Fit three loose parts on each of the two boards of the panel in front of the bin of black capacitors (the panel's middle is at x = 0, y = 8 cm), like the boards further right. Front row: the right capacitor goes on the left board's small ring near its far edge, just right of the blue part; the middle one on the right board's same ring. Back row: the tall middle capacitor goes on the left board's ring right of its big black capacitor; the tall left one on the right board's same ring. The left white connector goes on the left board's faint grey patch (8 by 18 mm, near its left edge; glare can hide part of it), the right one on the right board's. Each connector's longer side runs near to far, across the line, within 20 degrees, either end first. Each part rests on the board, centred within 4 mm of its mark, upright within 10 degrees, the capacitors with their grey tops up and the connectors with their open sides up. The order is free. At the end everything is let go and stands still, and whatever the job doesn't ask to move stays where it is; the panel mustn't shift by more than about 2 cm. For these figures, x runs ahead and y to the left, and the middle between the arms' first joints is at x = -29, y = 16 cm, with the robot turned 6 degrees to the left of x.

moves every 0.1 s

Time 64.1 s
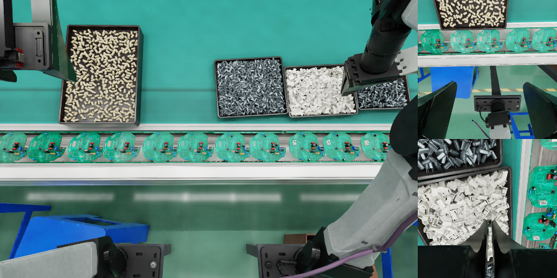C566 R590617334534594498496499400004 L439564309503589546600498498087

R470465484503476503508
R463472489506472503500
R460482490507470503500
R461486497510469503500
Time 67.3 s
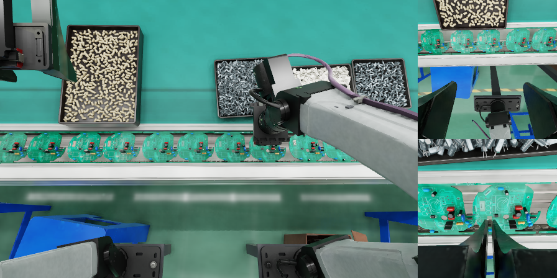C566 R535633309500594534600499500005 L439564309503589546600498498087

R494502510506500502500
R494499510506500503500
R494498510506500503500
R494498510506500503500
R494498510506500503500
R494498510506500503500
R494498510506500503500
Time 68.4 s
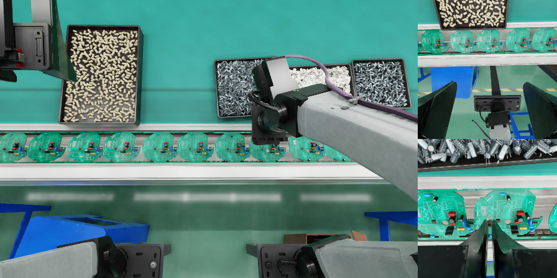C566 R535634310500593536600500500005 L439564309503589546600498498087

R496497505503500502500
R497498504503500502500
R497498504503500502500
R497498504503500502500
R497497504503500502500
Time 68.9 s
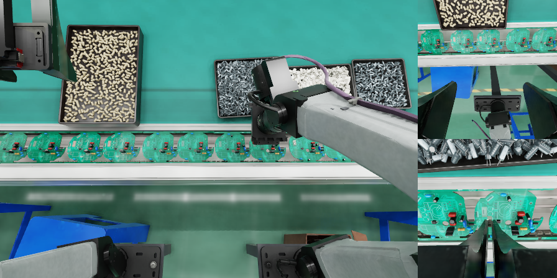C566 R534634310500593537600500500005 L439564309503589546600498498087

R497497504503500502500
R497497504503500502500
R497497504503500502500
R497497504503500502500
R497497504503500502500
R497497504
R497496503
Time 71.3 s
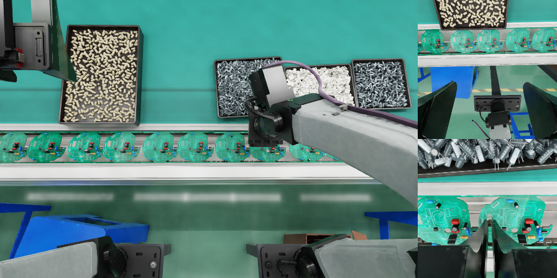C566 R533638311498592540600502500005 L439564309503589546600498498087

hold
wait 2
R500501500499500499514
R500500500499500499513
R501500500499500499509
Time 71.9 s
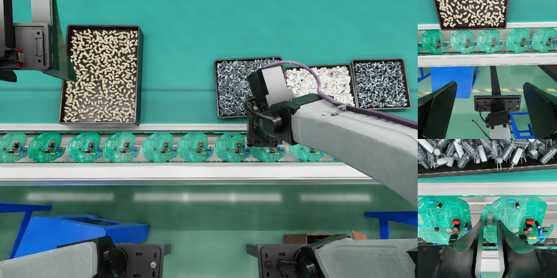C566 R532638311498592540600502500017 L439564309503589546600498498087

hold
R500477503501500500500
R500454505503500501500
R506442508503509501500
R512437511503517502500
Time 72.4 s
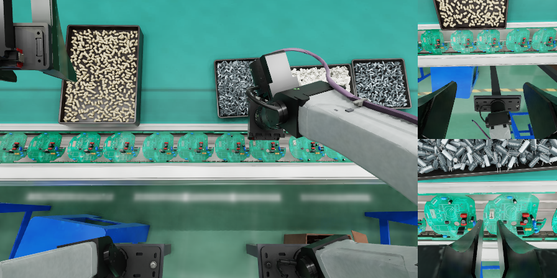C566 R532628314498590543600503498017 L439564309503589546600498498087

R520457507497523501500
R528477502491527500500
R530484502490528500500
R529485504490528500500
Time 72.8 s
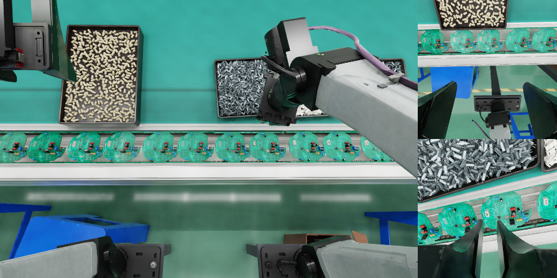C566 R538619318506591540596505473017 L439564309503589546600498498087

R528483507492528500500
R528482509494528500500
R528484509494529500500
R528486508494529500500
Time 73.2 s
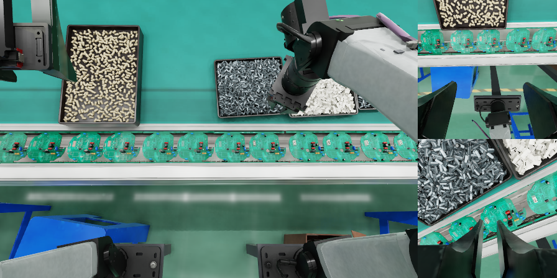C566 R544614323515592535585506448017 L439564309503589546600498498087

R529488508494529500500
R529489508494529499500
R530490508494529499500
R530491509493528500500
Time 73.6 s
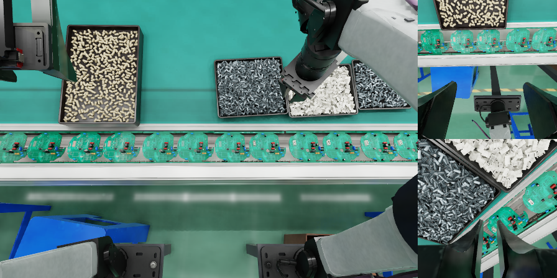C566 R551611329522593529568506427017 L439564309503589546600498498087

R532493509493528500500
R533494509493529500500
R532500509493528499500
R529504508493526499500
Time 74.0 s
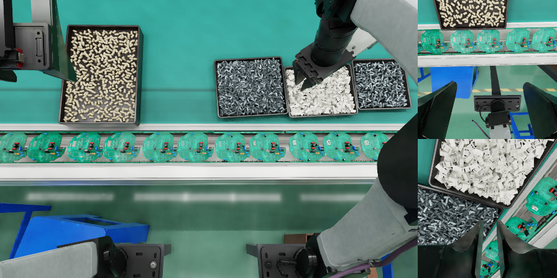C566 R560611337528594520546506411017 L439564309503589546600498498087

R523506504493521499500
R514509498494514499500
R508510495495508498500
R505510494496504498500
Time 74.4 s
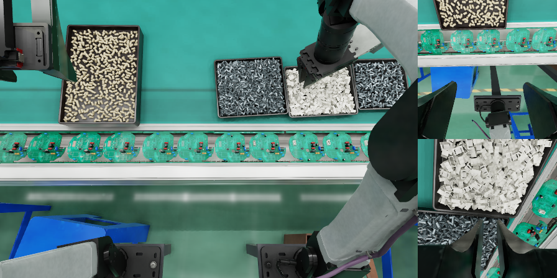C566 R563613339530594515534505406017 L439564309503589546600498498087

R504512495495503498500
R503515495495502498500
R503516496496502498500
R503515497496501499500
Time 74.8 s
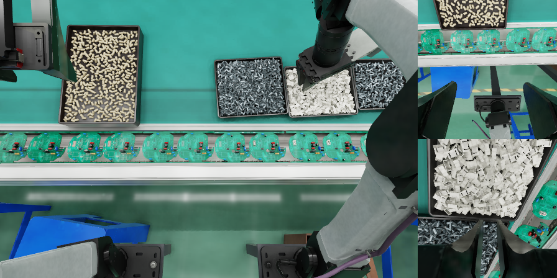C566 R563616339531594513532503405017 L439564309503589546600498498087

R502514498497501499500
R502512499497500499500
R502510497497500499500
R502508496497500499500
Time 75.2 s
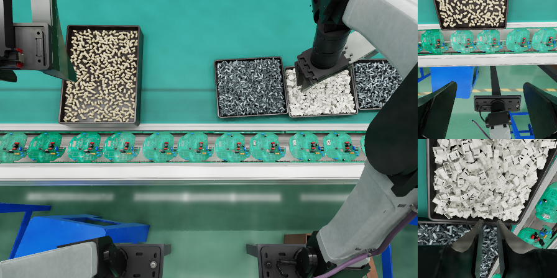C566 R563618340531594514531504405017 L439564309503589546600498498087

R502507495496500499500
R502506495496500499500
R502505495496500499500
R502505495496500499500
R502505495496500499500
R502505495496500499500
R502505495497500499500
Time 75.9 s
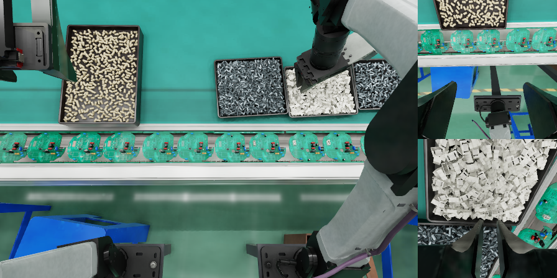C566 R563619340531594513531503405017 L439564309503589546600498498087

R502503496497500499500
R501501496
R501501496
R501501496
R501501496
R501501496
R501501496
R501500496
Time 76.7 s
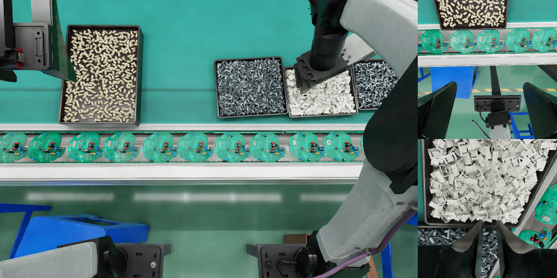C566 R564620339531594512531502405017 L439564309503589546600498498087

R500500496
R500500497
R500500497
R500500497
R500499497
R500499497
R500499497
R500499497
R500499497
R500499498
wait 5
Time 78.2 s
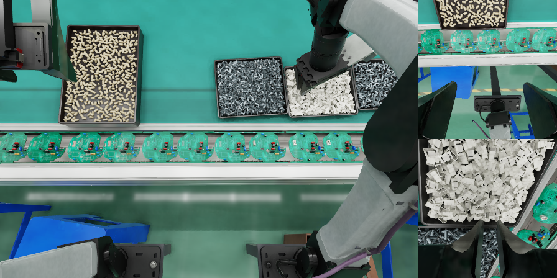C566 R564620339531594511531501405017 L439564309503589546600498498087

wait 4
R499503502
R499506503
R499509503500500499500
R499511504
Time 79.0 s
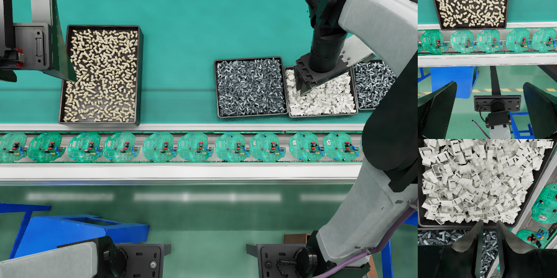C566 R563621338532594510532499405017 L439564309503589546600498498087

R498512505
R499510505
R499509506
R500510506
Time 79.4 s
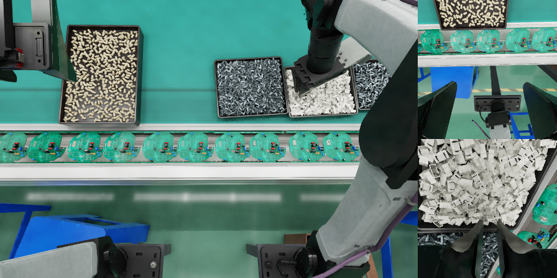C566 R563622339532594509532498405017 L439564309503589546600498498087

R500509506
R499508505
R499507504
R499506504
R499506504
R500506504
R500506504
R500506504
R500506504
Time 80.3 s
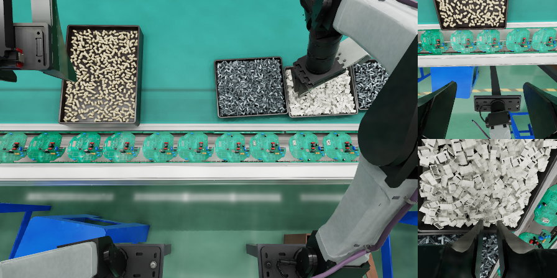C566 R563623339532594509532498405017 L439564309503589546600498498087

R500506504
R500505503
R499503502
R500502502
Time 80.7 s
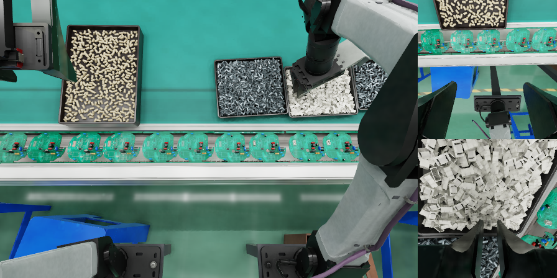C566 R563624340532594510532499405017 L439564309503589546600498498087

hold
hold
hold
hold
R500500500500500500495
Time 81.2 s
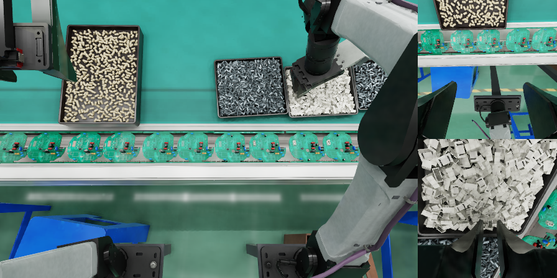C566 R563624340532594511532500405017 L439564309503589546600498498087

R500498500500500500495
R500498500500500500495
R500498500500500500495
R500498500500500500495
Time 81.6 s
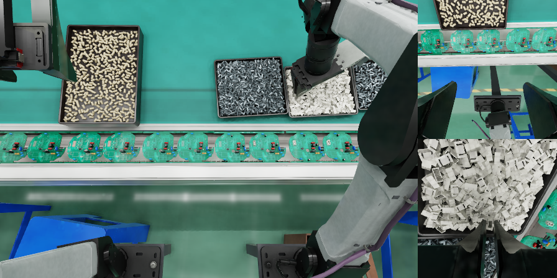C566 R563624340532594511532500405009 L439564309503589546600498498087

R500498500500500500495
R500498500500500500495
R500497501500500500495
R500473500502500500500
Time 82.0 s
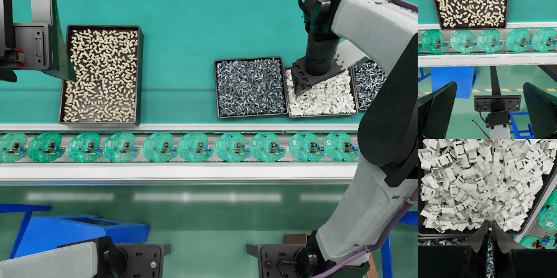C566 R563624340532594510532500405004 L439564309503589546600498498087

R499448499505499500500
R488446491503492502508
R476451479501484504500
R476463475499484504500
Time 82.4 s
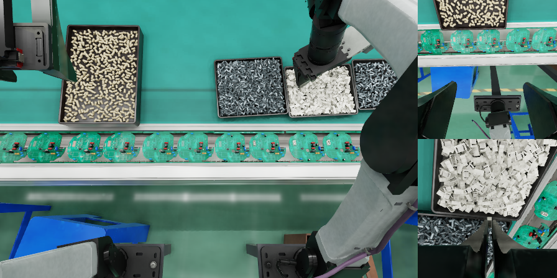C566 R560614340532594515537502407005 L439564309503589546600498498087

R468473476500479505500
R464483478501476505500
R457490475502472505500
R453488480505470505500
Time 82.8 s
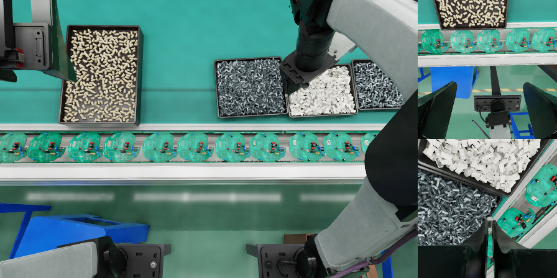C566 R550613331527595517557498418005 L439564309503589546600498498087

R454486483508469505500
R456486486509469505500
R458488486508470505500
R459489487508470505500
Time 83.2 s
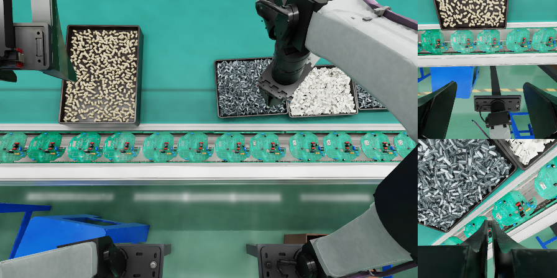C566 R538613325521594526578500437005 L439564309503589546600498498087

R459492487507470505500
R459494486507470505500
R458496487507470506500
R458498487508470506500
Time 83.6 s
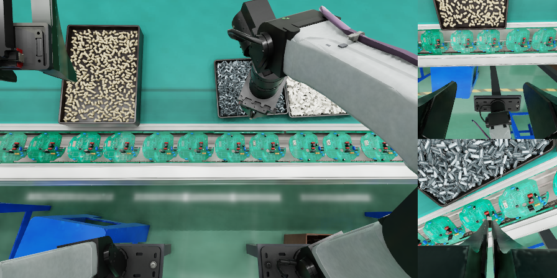C566 R527616319513594531592500462005 L439564309503589546600498498087

R457501487508471506500
R456503487508471507500
R467497494507479507500
R472502496505482507500
